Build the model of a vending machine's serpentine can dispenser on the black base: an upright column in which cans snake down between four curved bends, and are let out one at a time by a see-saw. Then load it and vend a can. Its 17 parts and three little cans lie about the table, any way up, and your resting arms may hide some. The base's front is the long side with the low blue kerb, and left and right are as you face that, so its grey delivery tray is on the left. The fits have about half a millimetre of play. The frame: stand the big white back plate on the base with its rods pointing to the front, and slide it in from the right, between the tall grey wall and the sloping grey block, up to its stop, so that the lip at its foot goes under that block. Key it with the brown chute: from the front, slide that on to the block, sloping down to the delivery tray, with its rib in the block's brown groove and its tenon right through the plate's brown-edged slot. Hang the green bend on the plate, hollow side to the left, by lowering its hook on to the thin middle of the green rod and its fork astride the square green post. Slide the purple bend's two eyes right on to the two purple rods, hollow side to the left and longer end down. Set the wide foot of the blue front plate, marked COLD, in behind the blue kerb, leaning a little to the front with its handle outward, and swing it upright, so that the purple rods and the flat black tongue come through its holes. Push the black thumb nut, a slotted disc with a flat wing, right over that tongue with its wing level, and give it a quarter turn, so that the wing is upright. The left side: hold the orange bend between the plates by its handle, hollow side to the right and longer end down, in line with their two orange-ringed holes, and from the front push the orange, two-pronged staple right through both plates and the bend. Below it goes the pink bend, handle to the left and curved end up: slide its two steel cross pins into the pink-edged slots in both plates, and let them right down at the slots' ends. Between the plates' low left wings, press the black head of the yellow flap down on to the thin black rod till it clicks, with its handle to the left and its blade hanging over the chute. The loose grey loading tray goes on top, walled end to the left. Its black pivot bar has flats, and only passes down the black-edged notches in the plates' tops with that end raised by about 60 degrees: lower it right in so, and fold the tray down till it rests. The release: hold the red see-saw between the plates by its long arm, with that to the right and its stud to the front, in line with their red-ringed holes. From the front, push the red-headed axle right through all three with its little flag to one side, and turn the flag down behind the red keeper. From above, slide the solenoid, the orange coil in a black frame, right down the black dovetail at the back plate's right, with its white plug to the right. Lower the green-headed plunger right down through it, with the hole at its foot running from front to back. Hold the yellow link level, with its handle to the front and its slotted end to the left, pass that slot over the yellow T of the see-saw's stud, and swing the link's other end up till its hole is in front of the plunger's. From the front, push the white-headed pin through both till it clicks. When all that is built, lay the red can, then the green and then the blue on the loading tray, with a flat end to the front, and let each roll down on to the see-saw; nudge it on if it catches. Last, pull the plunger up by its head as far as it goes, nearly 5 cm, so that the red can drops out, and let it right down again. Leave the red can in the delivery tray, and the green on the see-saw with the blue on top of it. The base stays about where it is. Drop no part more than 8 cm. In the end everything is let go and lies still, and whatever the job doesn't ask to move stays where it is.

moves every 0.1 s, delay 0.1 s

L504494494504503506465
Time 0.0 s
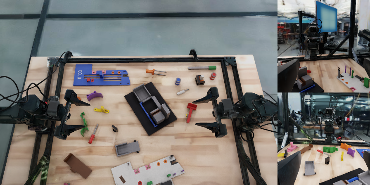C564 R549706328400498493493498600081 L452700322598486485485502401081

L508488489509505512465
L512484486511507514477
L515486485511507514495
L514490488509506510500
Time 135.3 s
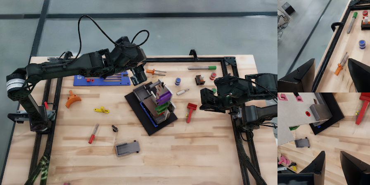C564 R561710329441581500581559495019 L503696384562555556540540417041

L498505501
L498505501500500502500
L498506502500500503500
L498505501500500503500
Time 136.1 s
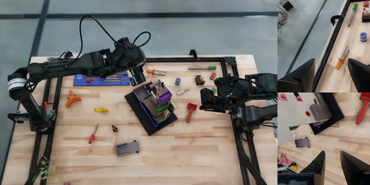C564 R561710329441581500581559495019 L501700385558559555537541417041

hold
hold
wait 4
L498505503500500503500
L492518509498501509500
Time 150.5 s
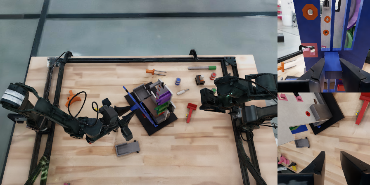C564 R561710329441581500581559495019 L496712336584502554554491416018

L507506498500502502490
L506504499500502502490
L506504499500502502490
L505504499501502503490
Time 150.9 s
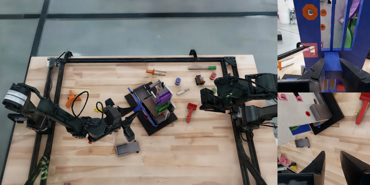C564 R561710329441581500581559495019 L499715335586505551551493415018

L505503498
L504504500501501502490
L504503501501501502490
L504503503501501502490
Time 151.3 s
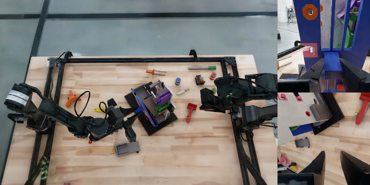C564 R561710329441581500581559495019 L500716335586507550550495414018

L504503502501501502490
L504503502501501503490
L503503501502501503490
L504502501502501502490
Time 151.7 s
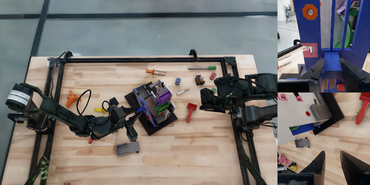C564 R561710329441581500581559495019 L502718336587510548549498413018

L504502502501501502490
L504503502501501502490
L503503502
L502501500
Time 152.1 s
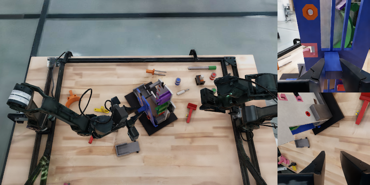C564 R561710329441581500581559495019 L503719336587511548548501412018

hold
hold
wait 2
L501501501500500501490
L503502502
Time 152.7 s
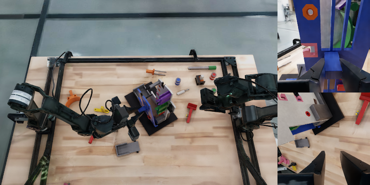C564 R561710329441581500581559495019 L504719337587511547548501412018

L504503503
L503503502
L503503502500499501490
L503502501
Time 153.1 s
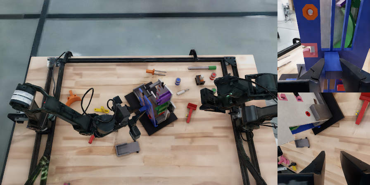C564 R561710329441581500581559495019 L505720337587512548548502412018

L503503502
L503503502
L502504501
L501504501
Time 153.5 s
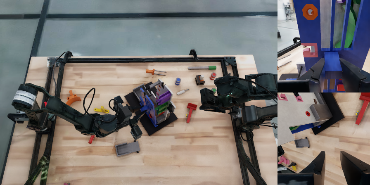C564 R561710329441581500581559495019 L506721338587513548548502413018

L500505500
L499505500
L500505500
L501505501499500501490
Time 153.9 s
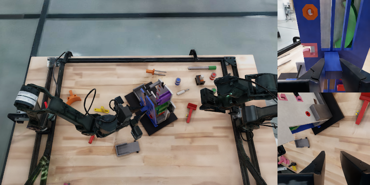C564 R561710329441581500581559495019 L506723338587513548548502413018

L501504501
L501504501
L500504501
L500502499
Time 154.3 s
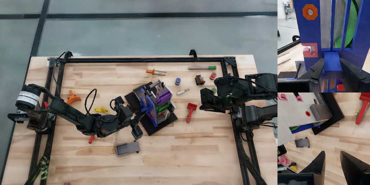C564 R561710329441581500581559495019 L506724339587513548548501412018

hold
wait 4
L501501501499500501490
L502500501499500502490
L502499502
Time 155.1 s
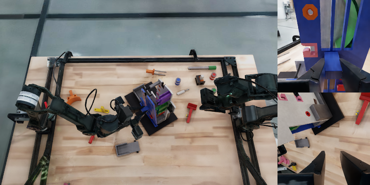C564 R561710329441581500581559495019 L507724339586514548549501413018

L502499502499500503490
L503499502499500503490
L503499502499500502490
L503500502499500502490
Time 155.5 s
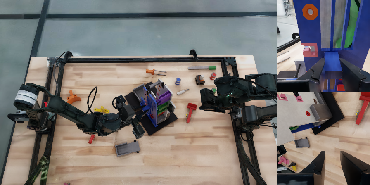C564 R561710329441581500581559495019 L508723339586517548549501413018

L503500502498499503490
L503500502498500503490
L503499502
L502500502499500502490
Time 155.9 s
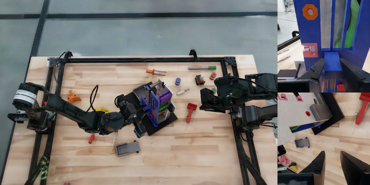C564 R561710329441581500581559495019 L509723340585521548549501413018

L503500502499500503490
L503499502499500503490
L503500502499500503490
L502500501
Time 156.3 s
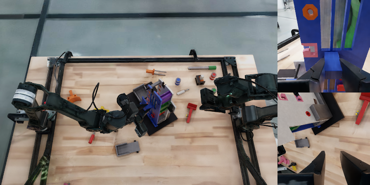C564 R561710329441581500581559495019 L510723340585524548549501413018

L500500500
hold
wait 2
L500501500500500500517
L500500500500500500517
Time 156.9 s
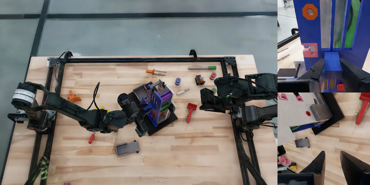C564 R561710329441581500581559495019 L510723340584525548549501413018

L500500500500500500515
hold
hold
hold
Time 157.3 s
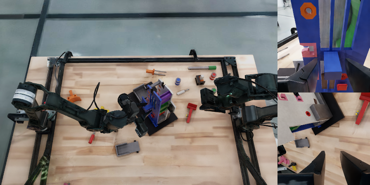C564 R561710329441581500581559495019 L510724340584526547549501413034

hold
L495498498
L490497495
L489497493
L489498494501501502500
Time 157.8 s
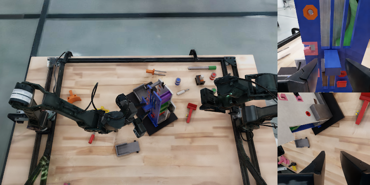C564 R561710329441581500581559495019 L508723339584526547548502412034

L487499494501501503500
L486500494501501503500
L487500494501501502500
L492505499504505508500
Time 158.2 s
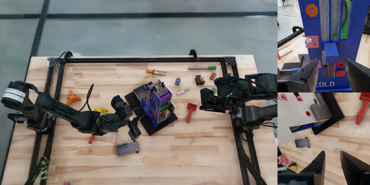C564 R561710329441581500581559495019 L503722337584528546547504412034

L495511503506508513500
L498508503505505509500
L498508502504506508500
L497511504504507511500
